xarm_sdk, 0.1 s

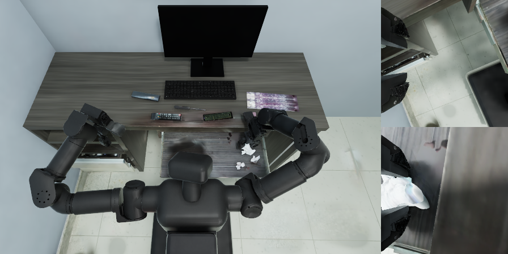R 342 -323 11, 0 0 -100, 17 -99 0, 50. L 320 408 173, 0 0 -100, -91 42 0, 45. Camera -148 3 1159, 48 0 -88, 0 -100 0
right.set_servo_cartesian([342.1, -322.6, 10.8, 179.8, -0.2, 9.8])
right.set_gripper_position(514)
left.set_servo_cartesian([319.7, 407.7, 173.0, 179.9, -0.2, -115.0])
left.set_gripper_position(460)

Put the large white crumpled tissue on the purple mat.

right.set_servo_cartesian([342.2, -322.2, 11.1, 179.8, -0.2, 9.8])
right.set_gripper_position(71)
left.set_servo_cartesian([319.7, 407.7, 172.9, 179.8, -0.2, -115.0])
left.set_gripper_position(468)
